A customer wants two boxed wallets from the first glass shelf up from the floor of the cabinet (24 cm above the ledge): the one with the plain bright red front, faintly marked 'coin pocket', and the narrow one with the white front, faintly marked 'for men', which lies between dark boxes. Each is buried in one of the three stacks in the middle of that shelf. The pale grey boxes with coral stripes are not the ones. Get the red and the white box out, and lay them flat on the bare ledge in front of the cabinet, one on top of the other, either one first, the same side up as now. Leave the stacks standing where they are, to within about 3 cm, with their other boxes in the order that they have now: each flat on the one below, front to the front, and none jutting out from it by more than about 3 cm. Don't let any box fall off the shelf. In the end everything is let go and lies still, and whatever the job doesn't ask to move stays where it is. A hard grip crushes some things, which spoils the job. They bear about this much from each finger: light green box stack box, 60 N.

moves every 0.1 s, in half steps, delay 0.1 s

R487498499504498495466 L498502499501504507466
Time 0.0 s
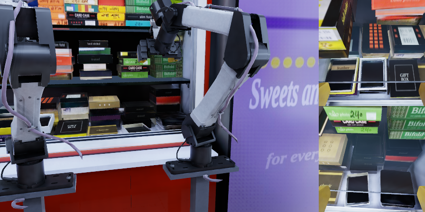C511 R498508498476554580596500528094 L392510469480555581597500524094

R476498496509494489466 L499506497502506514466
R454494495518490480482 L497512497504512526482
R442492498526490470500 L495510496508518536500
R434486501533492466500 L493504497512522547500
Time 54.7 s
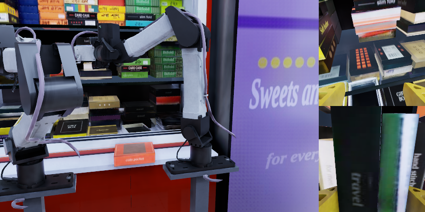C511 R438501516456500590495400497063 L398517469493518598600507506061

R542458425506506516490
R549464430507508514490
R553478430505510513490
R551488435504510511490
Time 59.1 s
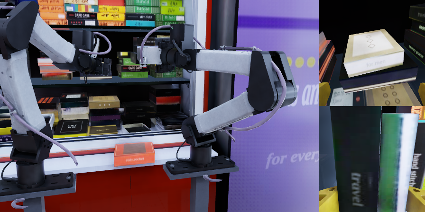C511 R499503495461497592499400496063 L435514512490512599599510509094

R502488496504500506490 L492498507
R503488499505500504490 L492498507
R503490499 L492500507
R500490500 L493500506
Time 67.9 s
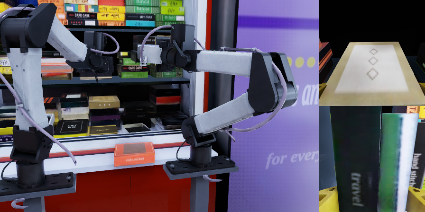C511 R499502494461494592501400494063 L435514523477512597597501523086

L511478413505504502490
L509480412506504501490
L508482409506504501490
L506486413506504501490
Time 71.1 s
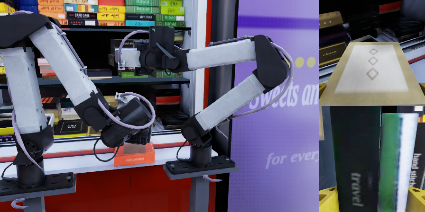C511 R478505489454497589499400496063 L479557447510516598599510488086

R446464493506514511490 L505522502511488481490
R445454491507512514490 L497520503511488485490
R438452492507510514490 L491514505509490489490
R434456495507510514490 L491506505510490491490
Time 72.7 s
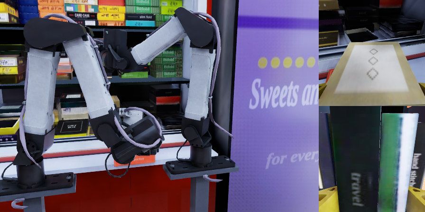C511 R445503508461493592501400493063 L483566447508514599600497492086

R474490539498494504490 L481490503508494506490
R478494539 L483490503508494506490
R481496533 L483490503509494504490
R482494529 L485490504509494504490
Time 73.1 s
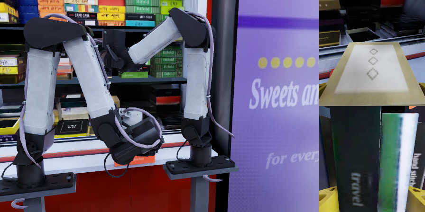C511 R443503513460493591502400493063 L483566447507514599600498493086

R484492526 L483490503509494504490
R485492524 L483490503509494504490
R487492518 L483490503508494506490
R487492520 L483490503508494506490
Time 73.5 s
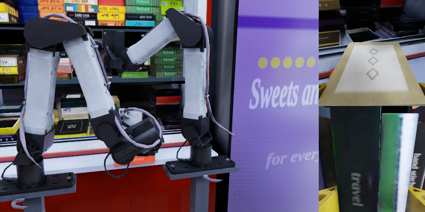C511 R442504516459493591502400493063 L483566447507514599600498493086

R488492521 L483490503508494506490
R488490521 L485488504509494504490
R490492517 L485488504509494504490
R491492511 L485488504509494504490
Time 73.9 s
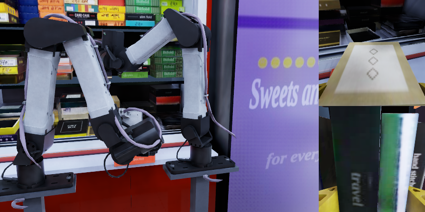C511 R441504518459493591502400493063 L482566447507514599600498493086

R491492509 L485488504509494504490
R491492509 L485490504508494506490
R491492509 L485488504508494506490
R491492509 L483488503508494506490
R491492509 L486488502508494506490
R494496508 L485488504508494506490
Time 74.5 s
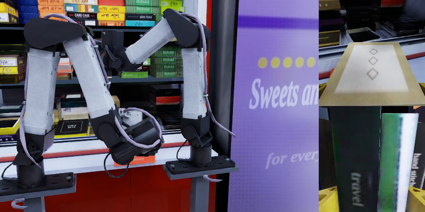C511 R440503519459492591503400493063 L482566447507515599600498493086

R498500505 L486488502509494504490
R499506502 L485488504509494504490
R499506502 L485488504509494504490
R499506502 L485488504509494504490
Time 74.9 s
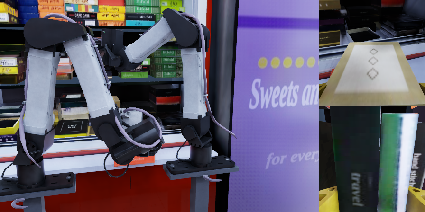C511 R440502519459492591504400493063 L482566447507515599600498493086

R499504502 L486488502509494504490
R499504502 L486488502509494504490
R499504502 L488490503509496504490
L489490504507496503490
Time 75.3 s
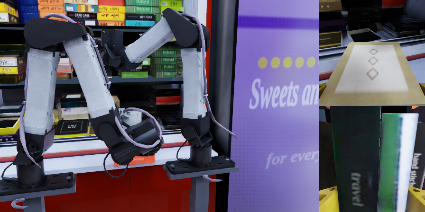C511 R440502519459492591504400493063 L482566447506514599600499494086

L488492503507496503490
L486494502506496505490
L484496502506496507490
L484496502506496507490
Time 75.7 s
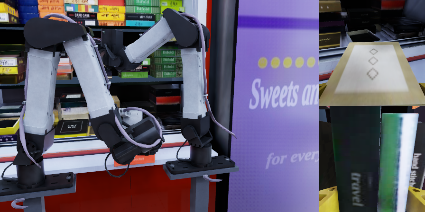C511 R440503519459493591503400494063 L483565447507513599600497494086

L484496502506496507490
L486496502506496507490
L486496502506496505490
L486494502506496505490
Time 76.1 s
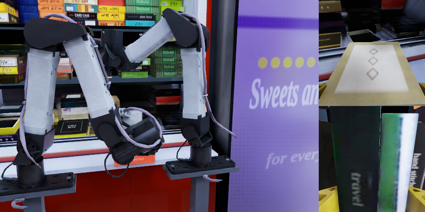C511 R440503520459493591503400494063 L482565447507513599600498494086

L486494502506496505490
L486496502505496504490
L486496502505496504490
R500504500498500499490 L485498504506496507490
R499510502 L485502504506496507490
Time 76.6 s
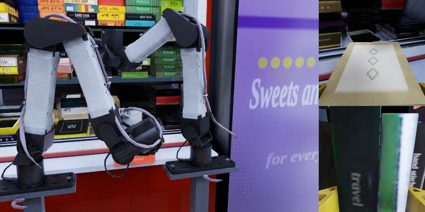C511 R440503520459493591503400494063 L482565447507513599600498494086

R498522505495500496490 L482510505506496507490
R496532509494500493490 L480518506506494507490
R496542509493502490490 L477524507506494507490
R497546507491502490490 L478524510506494507490
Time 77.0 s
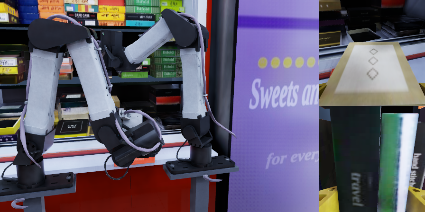C511 R439505520459495591502400496063 L482568447507513599600500493086

R499534502493500492490 L478514510505494502490
R502532501492500494490 L481510509505494502490
R504530500494500495490 L483508508505494502490
R504528500494502495490 L483510508505494504490
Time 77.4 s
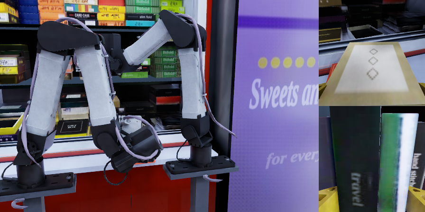C511 R439509521458500591498400499063 L482571448506513599600500494086

R505530498494502495490 L482512507505494504490
R503532497492502494490 L482510505505494504490
R503530497494500495490 L482508505505494504490
R503526497495500496490 L484506506505494502490
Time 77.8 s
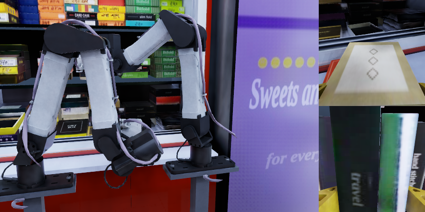C511 R439511521458502591498400501063 L481573448506513599600501494086

R504526495488500492522 L485502504505496502490
R504528495481502489522 L487502505503496503490
R505532494474502484516 L485502504502496505514
R509546491467500476500 L485502504502496505509
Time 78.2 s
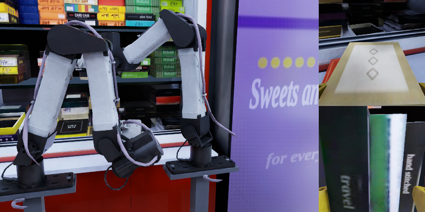C511 R438509522458502591500400503083 L481574448505511599600499495087

R512554488471500476500 L485502504502496505507
R515548487479500479500 L487502505502496505500
R516550488484500482500 L487502505501496507500
R514546489486500483500 L487502505501498507500
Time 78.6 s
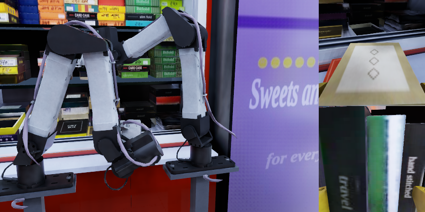C511 R438509522458510590498401510083 L481574448505511599600499495094

R514544489488502484500 L487502505501498507500
R514542489488502482500 L487502505501498507500
R513540490490502483500 L483504503501496507500
R513540490490500483500 L482504505500496509500
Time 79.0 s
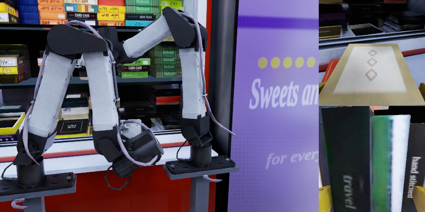C511 R438510522458512590497401512083 L482573448505511599600498495094

R513540490490500483500 L482504505500496509500
R513540490490500483500 L485502504501498507500
R513540490490500483500 L487502505502498505500
R513540490490500483500 L487502505502498505500
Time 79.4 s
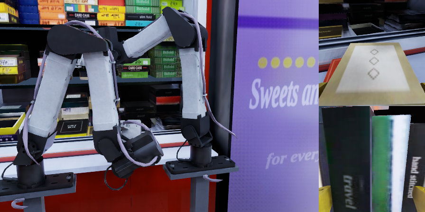C511 R438510522458512590497401512083 L481573448505511599600499495094

R513540490490502483500 L485502504501496507500
R513540490490502483500 L482504505500496509500
R513540490490500483500 L482504505500496509500
R513540490490500483500 L485502504501498507500
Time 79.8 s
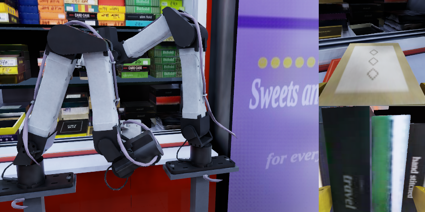C511 R438510522458512590497401512083 L481573448505511599600499495094

R513540490490500483500 L487502505502498505500
R513540490490500483500 L487502505502496505500
R513540490490500483500 L485504504501496507500
R513540490490502483500 L483504503500496509500
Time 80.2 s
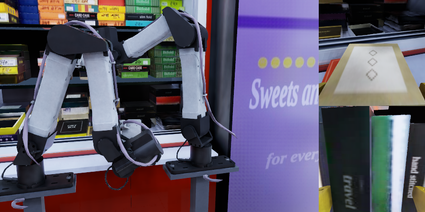C511 R438510522458512590497401512083 L481573448505511599600498495094

R513540490490502483500 L485504504501496507500
R513540490490502483500 L485502504501498507500
R513540490490500483500 L487502505501498507500
R513540490490500483500 L487502505501498507500
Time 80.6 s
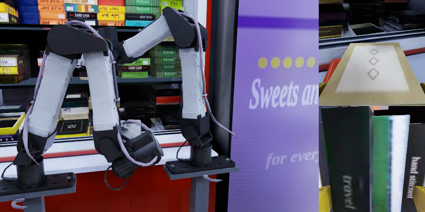C511 R438510522458512590497401512083 L481573448505511599600499495094

R513540490490500483500 L485502504501498507500
R513540490490500483500 L482504505501496507500
R513540490490500483500 L480504504500496509500
R513538490491500485500 L480504504500496509500
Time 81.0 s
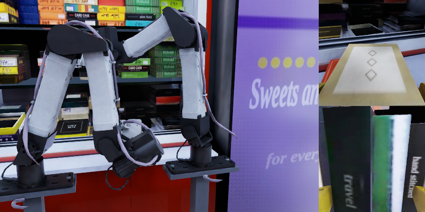C511 R438510521458512590497401512083 L482573448505511599600498495094

R510538491491502485500 L483504503501498507500
R510540491491502485500 L487502505502498505500
R510540491491500485500 L487502505502498505500
R510540491491500485500 L485502504501498507500
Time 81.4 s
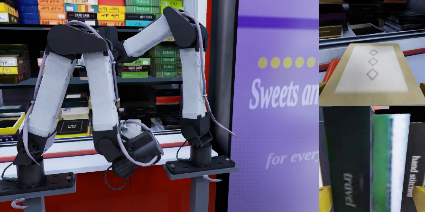C511 R438510521458512590497401512083 L481573448505511599600498495094

R510540491491500485500 L482504505500496509500
R510540491491500485500 L480506504500496509500
R510540491491500485500 L482504505500496509500
R510540491491500485500 L485502504501496507500
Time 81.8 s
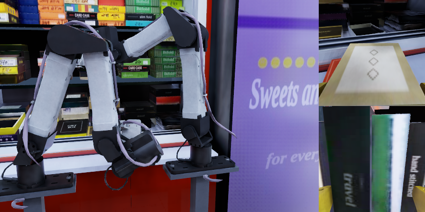C511 R438510521458513590496401512083 L481573448505511599600499495094

R510538493491500485500 L487502505501498507500
R507534494494500489500 L487500505502498505500
R503526497495500491500 L487500505502498505500
R503522497496500494500 L485504504501496507500
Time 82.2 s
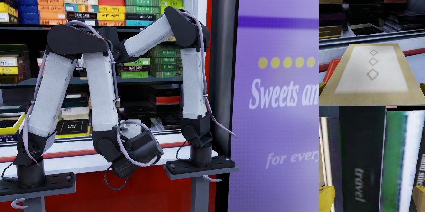C511 R439512521459516590493401514083 L481573448505511599600498495094

R502522496496500494500 L485504504500496509500
R502522496496500494500 L485504504500496509500
R502522496496500494500 L485502504501498507500
R502522496496500494500 L485502504501498507500
